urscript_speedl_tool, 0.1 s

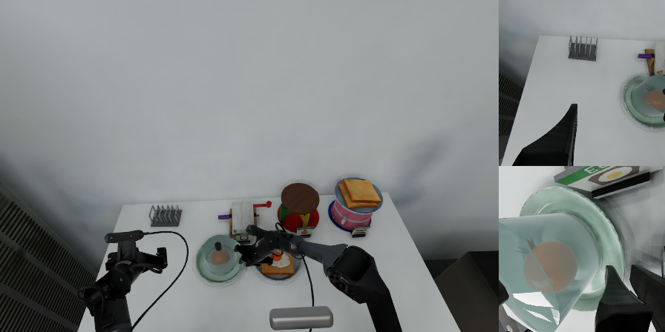R -38 933 435, -49 87 8, 86 49 -13, 21. L -310 697 352, -7 71 70, 100 1 10, 96. Camera 959, -2 71 70, 100 2 0

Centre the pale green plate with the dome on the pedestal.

speedl(in_tool([-0.001, 0.000, 0.026, 0.00, 0.00, 0.00]), a=5) # right
rq_move(199) # right
speedl(in_tool([0.000, 0.000, 0.000, 0.00, 0.00, 0.00]), a=5) # left
rq_move(10) # left
